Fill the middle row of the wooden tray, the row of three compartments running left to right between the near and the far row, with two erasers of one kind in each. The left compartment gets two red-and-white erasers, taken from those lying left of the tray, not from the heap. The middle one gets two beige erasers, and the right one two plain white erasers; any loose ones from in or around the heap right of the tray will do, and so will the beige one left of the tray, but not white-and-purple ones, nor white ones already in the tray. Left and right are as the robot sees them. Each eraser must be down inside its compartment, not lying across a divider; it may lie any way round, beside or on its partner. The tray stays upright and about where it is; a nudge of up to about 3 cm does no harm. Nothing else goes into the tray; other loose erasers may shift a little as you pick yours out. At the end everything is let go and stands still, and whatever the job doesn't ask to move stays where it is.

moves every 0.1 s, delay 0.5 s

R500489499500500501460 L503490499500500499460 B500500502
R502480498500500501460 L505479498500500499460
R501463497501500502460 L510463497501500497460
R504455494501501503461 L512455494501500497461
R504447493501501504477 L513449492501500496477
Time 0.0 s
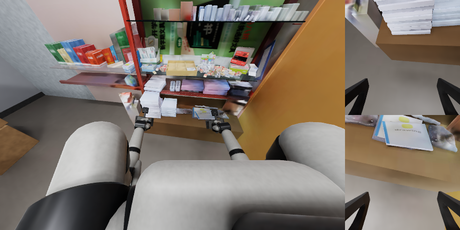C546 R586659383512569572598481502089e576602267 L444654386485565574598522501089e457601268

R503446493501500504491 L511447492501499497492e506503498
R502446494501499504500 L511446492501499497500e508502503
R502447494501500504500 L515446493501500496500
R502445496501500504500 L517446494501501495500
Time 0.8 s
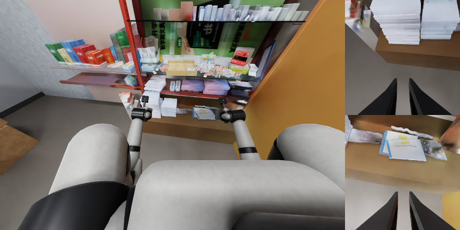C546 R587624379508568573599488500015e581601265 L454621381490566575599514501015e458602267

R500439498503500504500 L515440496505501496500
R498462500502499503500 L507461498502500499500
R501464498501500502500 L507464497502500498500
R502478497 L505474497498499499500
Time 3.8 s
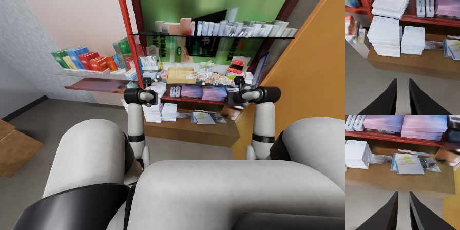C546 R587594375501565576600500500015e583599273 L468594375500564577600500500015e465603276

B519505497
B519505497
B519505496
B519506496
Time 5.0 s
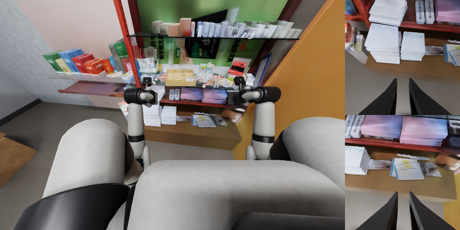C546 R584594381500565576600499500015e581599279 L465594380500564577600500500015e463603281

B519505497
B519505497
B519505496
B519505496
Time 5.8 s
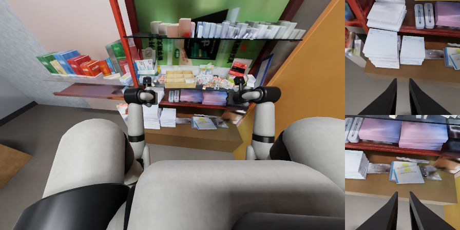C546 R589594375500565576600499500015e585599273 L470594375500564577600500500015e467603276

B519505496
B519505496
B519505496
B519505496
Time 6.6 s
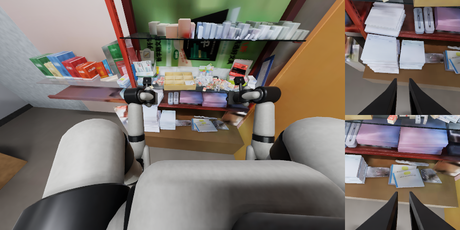C547 R587593374501565576600499499015e582599271 L467594375501564577600500499015e464603275

B519505496
B519506496
B519506496
B519506496
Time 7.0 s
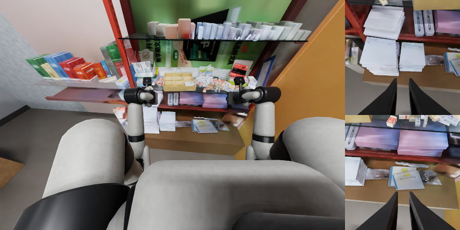C546 R582592377501565576600499499015e576597274 L462592378501564577600500499015e458601279

B519505497
B519505497
B519505497
B519505496
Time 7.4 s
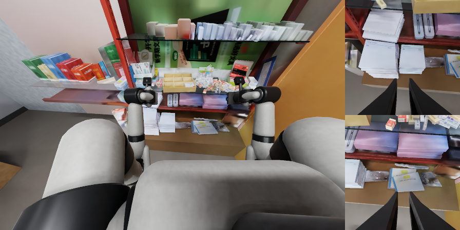C547 R592597373501565576600499499015e587602271 L472597374500564577600500499015e469606274

B519505496
B519505496
B519505496
B519506496
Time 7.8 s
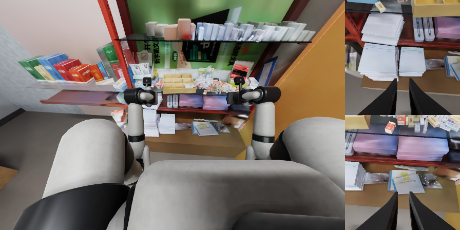C546 R585593375500565576600499500015e581598273 L466594374500564577600500500015e463602275

B518506497
B518506497
B518505496
B519505496
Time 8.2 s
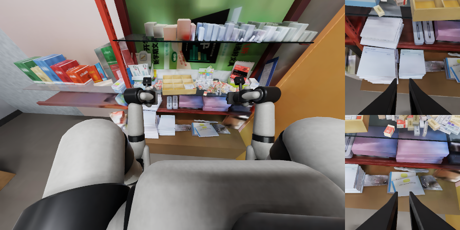C546 R590591378500565576600499500015e586596276 L470591378500564577600500500015e468600278

B519505496
B519505497
B519505496
B519505496
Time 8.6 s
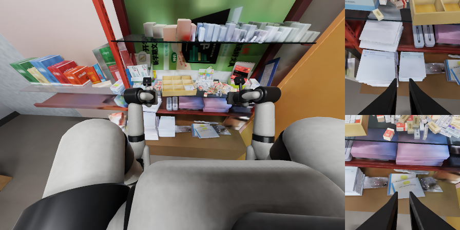C546 R583595374501565576600499500015e578600272 L463595374500564577600500500015e460604275

B519505497
B519506497
B519506496
B519506496
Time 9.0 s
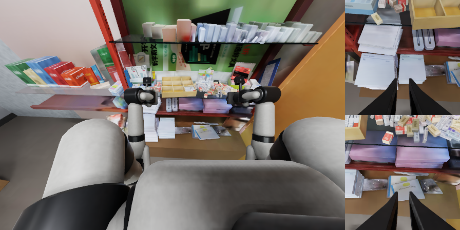C547 R587595368502565576600499498015e581600265 L468596370502564577600500498015e463604271

B519505496
B519505496
B519505497
B519505497
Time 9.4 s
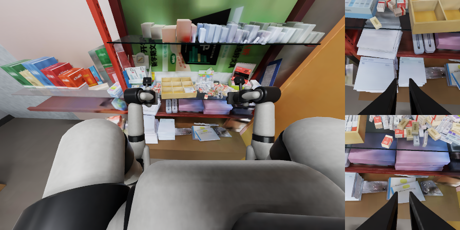C546 R587594376500565576600499500015e583599274 L467594376500564577600500500015e465603277

B519505496
B518505496
B518506496
B518506496
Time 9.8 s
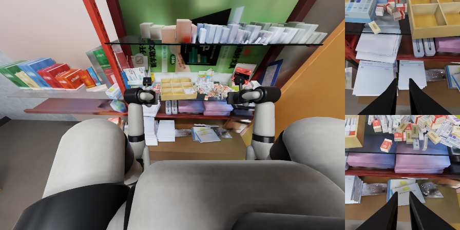C546 R589593377500565576600499500015e585598274 L469593377500564577600500500015e467602277

B519506497
B519505497
B519505497
B519505496
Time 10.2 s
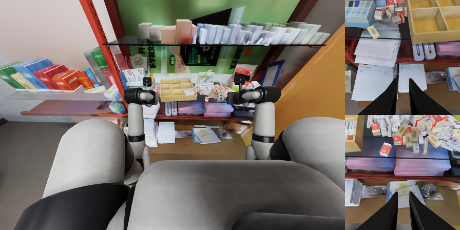C546 R586591373500565576600499500015e582597271 L467592373500564577600500500015e464601274

B519505496
B519505496
B519505496
B519506497
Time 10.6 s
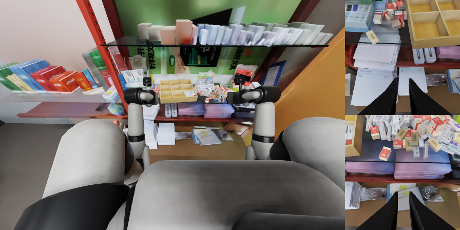C546 R588593375501565576600499499015e583598273 L469593376500564577600500499015e465602276

B519506496
B519506496
B519505496
B518505497
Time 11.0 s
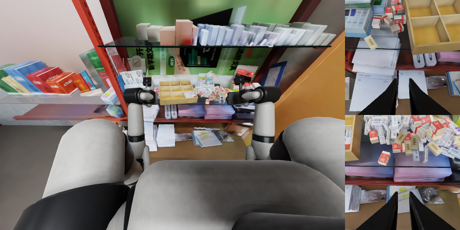C546 R586594375501565576600499499015e581599273 L467595376501564577600500499015e463603277

B518505497
B518505496
B519505496
B519505496
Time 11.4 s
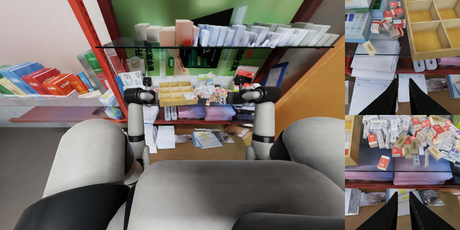C546 R588594374501565576600499499015e583599272 L469594375501564577600500499015e465603276

B519506496
B519506497
B514505498
B509503499
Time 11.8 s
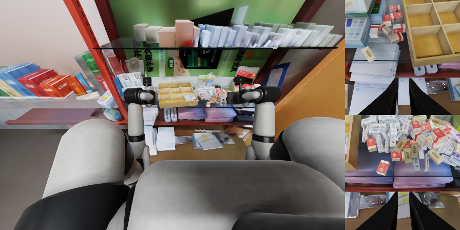C546 R588593375501565576600499500015e584598272 L469593375500564577600500500015e465602276

hold
hold
hold
hold
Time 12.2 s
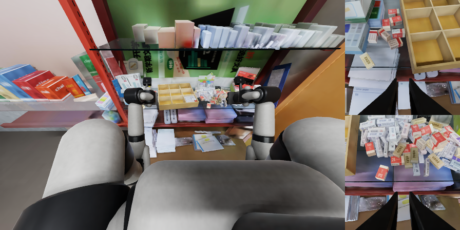C546 R591589377501565576600499500015e587594274 L472589377500564577600500500015e469598277

B506501500
B511501499
B516501499
B518501500
B519500500
B519500500
B519499500
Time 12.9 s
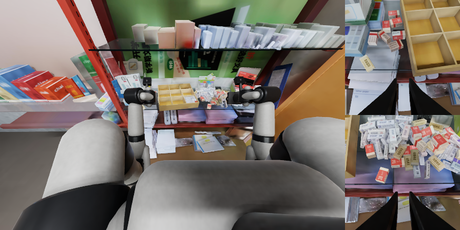C546 R589592379501565576600499500015e585597277 L470592379500564577600500500015e467601280

B519499500
B520499500
B520499500
B520499500
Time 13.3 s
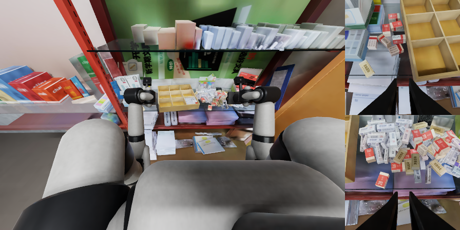C547 R586595372501565576600499500015e582600270 L467595373500564577600500500015e464604274

B519499500
B519499500
B519499500
B519499500
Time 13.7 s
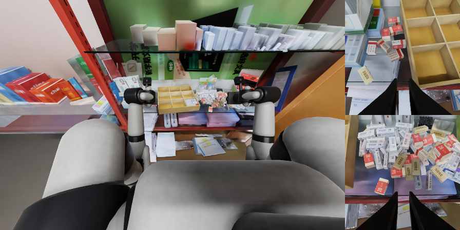C546 R587596375501565576600499499015e582601272 L467596375500564577600500499015e464605276

B519499500
B514499500
B509499500
B505499500
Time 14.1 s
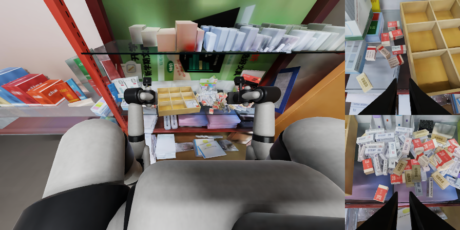C547 R588595373501565576600499499015e583600271 L469595374501564577600500499015e465604275

hold
hold
hold
hold
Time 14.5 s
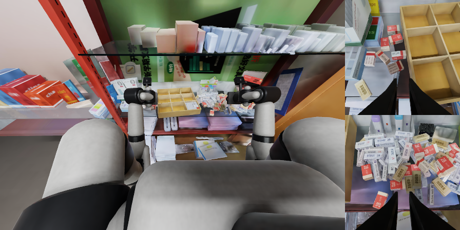C546 R584594376500565576600499500015e579599273 L464594376500564577600500500015e461603276

R499500501500499500510 L500500501499503500517
R498501501500499500510 L500501503498506502517
R497501501500498500506 L498502507497511505510
R497502501 L499504509496516505500
R496504502500497500500 L498503510495518506500
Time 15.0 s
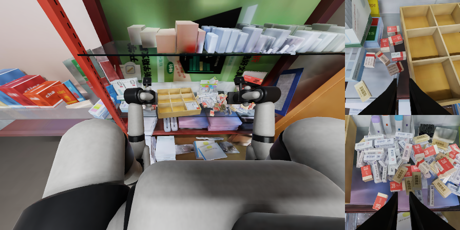C546 R584594375500565576600499500015e579599273 L464594375500564577600500500015e460603276

R494506502499497500500 L496503509495518507500
R494508501498496500500 L498502510495518507500
R493508502499496500500 L497504509495518508500
R494508503499496499500 L496503509495518508500
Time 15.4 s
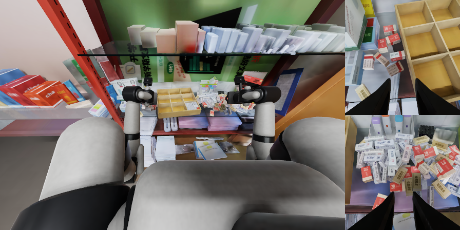C546 R584593376500564577600499500023e580599273 L464596377507567574599504486032e450598277

R492510502498495500500 L495502509494518507500
R493510502499495500500 L493500510495517507500
R492508503499495499500 L491499511496516508500
R491511502498495499500 L492499511496517508500
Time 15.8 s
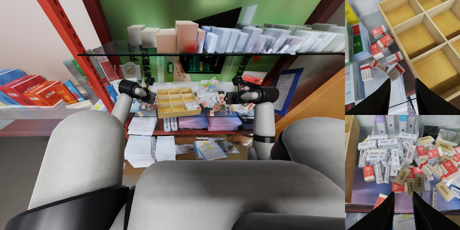C546 R582595377498564577600498505023e582598272 L464598381518573566592512462032e432584280

R492510503499495499500e514492497 L493499511496517508500
R493508504499495499500e515491497 L492497512496516508500
R494510503498495499500 L494498511496517507500
R494507505499495499500 L496499511496517507500
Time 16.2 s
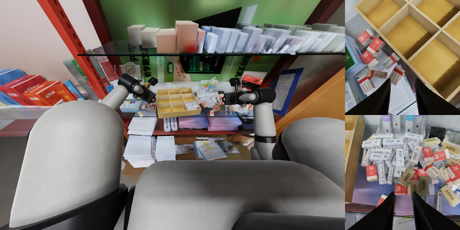C546 R579598378494564576599497511023e585597271 L464601384527580554577515438032e421566283

R492506504500495499500 L498500510496517506500
R493507504500496499500 L501501510495518506500
R495507505499496499500 L499502510495518506500
R496508505499496499500 L499503511495518506500
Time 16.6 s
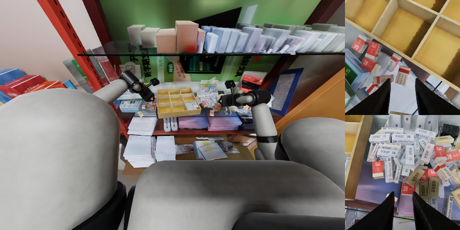C546 R576602379489566575598497517023e588595270 L461603388530586541558518420032e420553288

R497504505 L500504511495518507500
R497504504 L500507509495513505500
R498504504e505494503 L502507507497509503500
R499503504e505494503 L500508505498507502500
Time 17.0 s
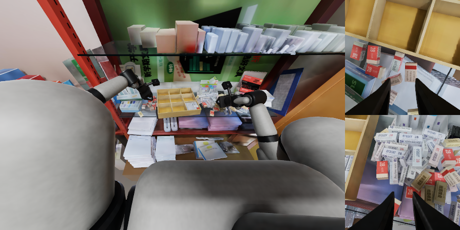C546 R573605381485566573597497523023e591593270 L459605392530591528535516408032e424547292

R501501502 L500502503499504501500
R498502503 L503501502
R496503504 L506501501
R495504505 L506503501
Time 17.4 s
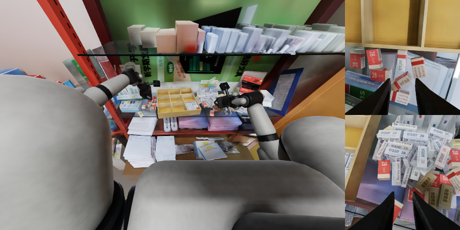C546 R571607383483566573597496525023e592592271 L458609395527595517516513402032e430547298

R497503505 L505505501
R496503506 L505506501
R497502504 L503505500
R499500502 L501503500
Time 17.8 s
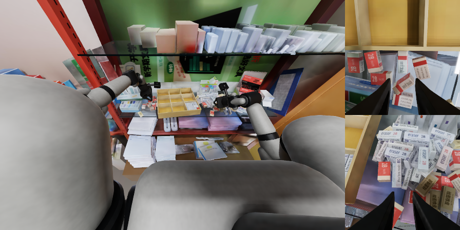C546 R571608384483566573596496526023e592591272 L459610396527595516512513402032e432548299

L499502500
hold
hold
hold
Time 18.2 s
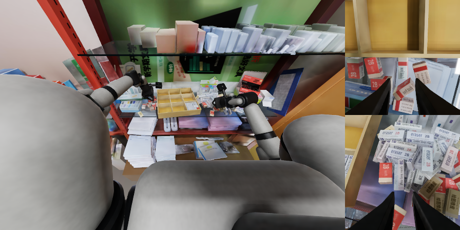C546 R569609385484567573597496526023e592591273 L461611397527595515512512401032e433548300

hold
hold
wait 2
R497507507499499501500 L502510502499499500500
R495514515 L504519505498498501500
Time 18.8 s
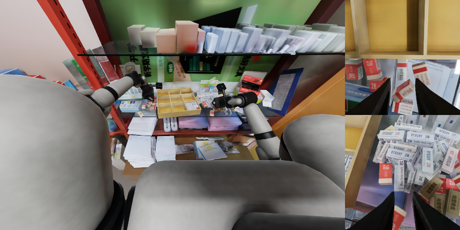C546 R569609385484566573597495526023e591591273 L461612397527595515512512401032e434549300

R493516517500500502500 L510525504
R492513517 L515523503
R493510514 L512517503
R495508511 L507513502
R497503507 L503507501
R497500502 L503501501
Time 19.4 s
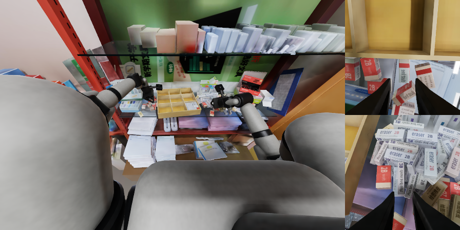C546 R568614390484567573597496525023e590590276 L461618398525596514515510402032e437551302

R498499500500499501476 L501500500499500499468
R498499500499499501476 L500498500500500499468
R499499500499499501489 L501498500500501500482
R499499500500499500490 L501499499500501500484
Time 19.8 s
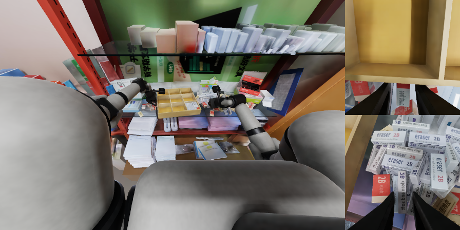C546 R567618394484566573597496525023e588590278 L464624399525596514514510402032e441554304

R499499500500499500490 L501499499500501500484
R499499500500500500490 L501499499500501500484
R500493500 L500491499
R502488500 L498483500
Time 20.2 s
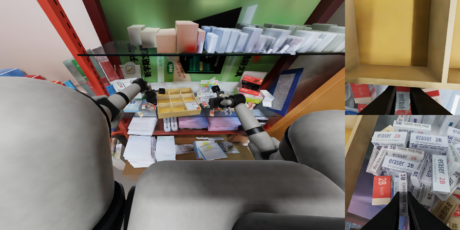C546 R567618395483567573597497525010e588590279 L464624399526596514515510402016e442554304

R501478500 L498470500
R502470501 L499458501
R502470502 L500458502
R502475501 L500465502
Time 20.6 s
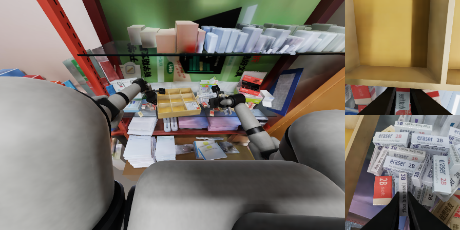C546 R566618395483567572597497526010e588589279 L465624399526596514514511402016e441553304

R502486500 L500483499
R501493500 L500494498
R501497500 L501498498
R501498500 L501498498
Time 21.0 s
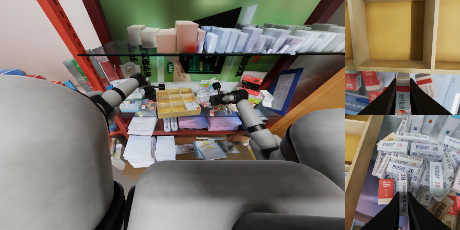C546 R566610395482567572596497526010e588588281 L464611399526596514513511402016e438550303

R501498499 L501498499
R501498499 L501498499
R501498500 L501498499
L501498500
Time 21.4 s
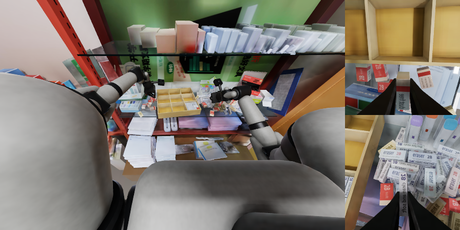C546 R566607395483567572596497526010e589587282 L464608400525596515513511402016e437547303

hold
hold
hold
hold
hold
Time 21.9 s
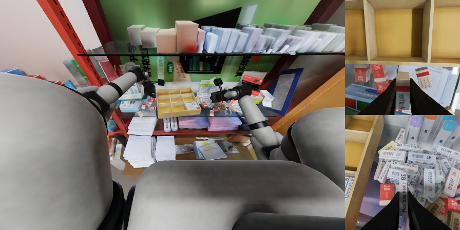C546 R566606395483566573597497526010e589587282 L464608399526596514514510402016e437547303

R490500503498499500504 L503499502501497499504
R480500507496499500500 L505498503503494499500
R469497512496498500500 L509498505505491498500
R464496514495498500500 L510500506507490498500
R465496514495499499500 L507505505506490499500
R464495515495499499500 L507505505506490499500
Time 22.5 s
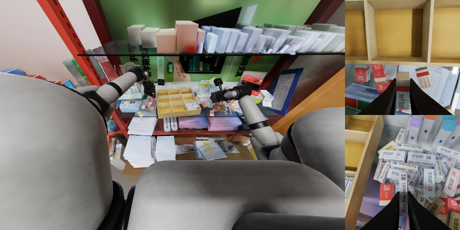C546 R566606395483567572597497525010e587586284 L464607399526596514515510402016e437547303

R462496515495498499500 L509502506506490498500
R462496515495498499500 L511501506506490498500
R475495510497499499500 L508501505504493498500
R475495509497499499500 L510500505505494498500
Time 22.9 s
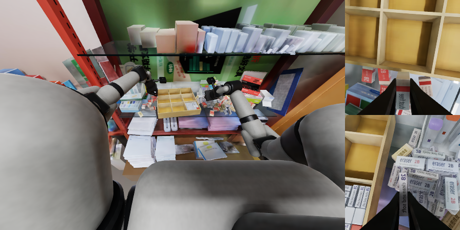C546 R554607399482573566596499527010e580583291 L468605402526593525528517406016e437549302

R471499511495499498500 L510499507506491498500
R464499513494498499500 L514500508506490498500
R460496514497498500500 L522505510504494498500
R464497514e467482513 L525508512502498499500
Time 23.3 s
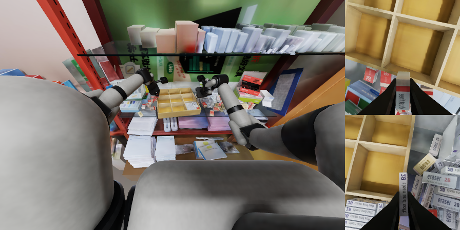C546 R540606404480577561596502529010e570578300 L471606403524591533540522411016e437552302

R476512508e477495505 L516518509
R486521503 L504522506
R499521500 L498519503
R501521499 L493519502
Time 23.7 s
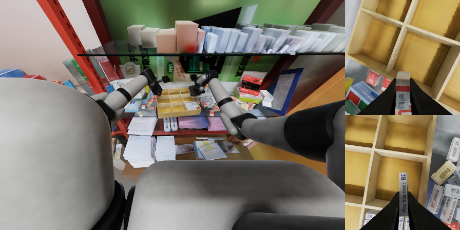C546 R530607409482582555596502529010e561572306 L476606406522588542550527417016e440555303

R499516502 L494513504
R499514502 L495510505
R498510502 L496510503
R496506502 L496509503
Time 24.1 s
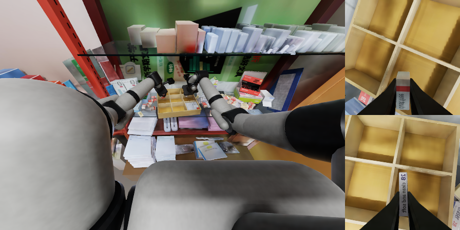C546 R523612411481581555596502529010e554569308 L480613408523588541550526417016e446558305

R497506502 L496508503
R497506503 L495508504
R497506503 L495508504
R497504502 L496507503
